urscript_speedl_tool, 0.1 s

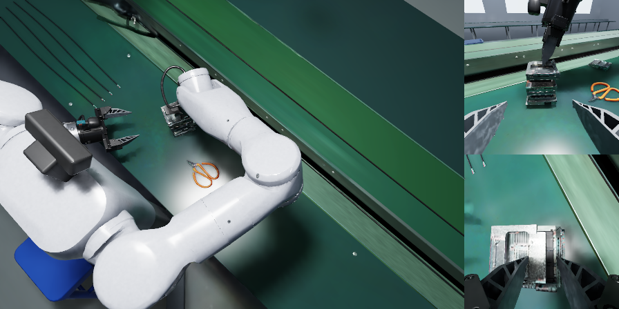R -153 907 424, -27 93 23, 91 17 38, 32. L -317 901 369, 87 34 35, 38 0 -93, 82. Camera 1017, 0 96 29, 100 0 0

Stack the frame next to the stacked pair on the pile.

speedl(in_tool([-0.016, -0.003, 0.031, -0.01, -0.05, -0.04]), a=5) # right
rq_move(255) # right
speedl(in_tool([0.000, 0.000, 0.000, 0.00, 0.00, 0.00]), a=5) # left
rq_move(0) # left
